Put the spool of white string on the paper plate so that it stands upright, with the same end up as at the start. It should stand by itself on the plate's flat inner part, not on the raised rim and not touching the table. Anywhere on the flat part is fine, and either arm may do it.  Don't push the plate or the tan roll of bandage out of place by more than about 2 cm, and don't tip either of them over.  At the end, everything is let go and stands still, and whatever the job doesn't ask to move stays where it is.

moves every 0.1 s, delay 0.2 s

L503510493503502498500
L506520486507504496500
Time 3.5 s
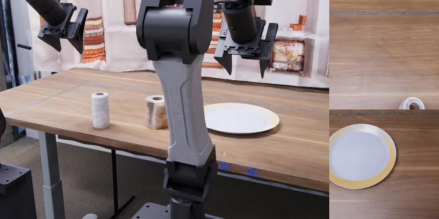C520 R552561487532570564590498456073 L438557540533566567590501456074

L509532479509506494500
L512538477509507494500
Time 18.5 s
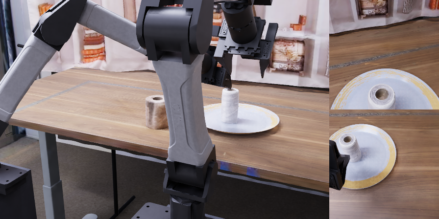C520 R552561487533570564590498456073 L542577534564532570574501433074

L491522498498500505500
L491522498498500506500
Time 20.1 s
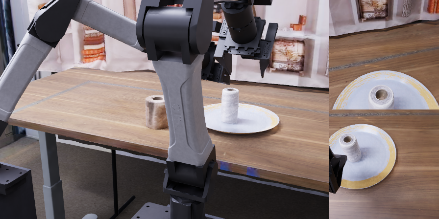C520 R552561487533570564590498456073 L541578533563533570574501433074

L498504500
hold
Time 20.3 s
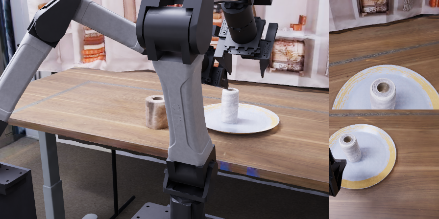C520 R552561487533570564590498456073 L540580532563535570574502433074

hold
hold
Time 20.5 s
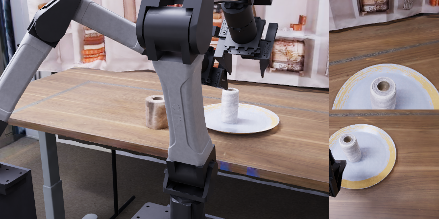C520 R552561487533570564590498456073 L540580532563535570574502433074

hold
hold
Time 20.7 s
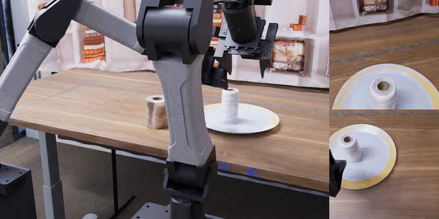C520 R552561487533570564590498456073 L540580532563535570574502433074

hold
hold
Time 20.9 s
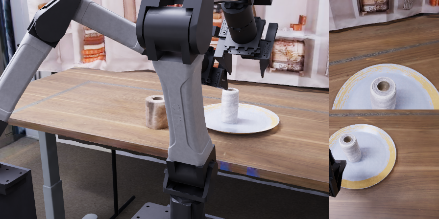C520 R552561487533570564590498456073 L540580532563535570574502433074

hold
hold
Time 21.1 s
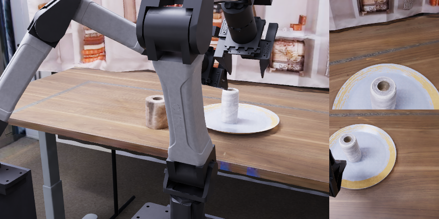C520 R552561487533570564590498456073 L540581532562535570574502433074

hold
hold
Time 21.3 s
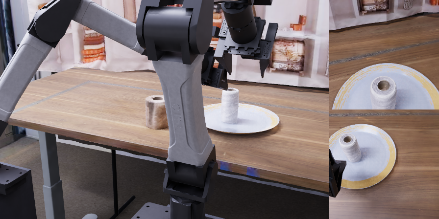C520 R552561487533570564590498456073 L540581532562535570574502433074

hold
hold
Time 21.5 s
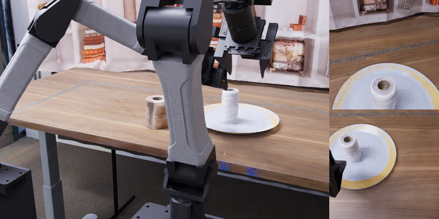C520 R552561487533570564590498456073 L540581532562535570574502433074

done
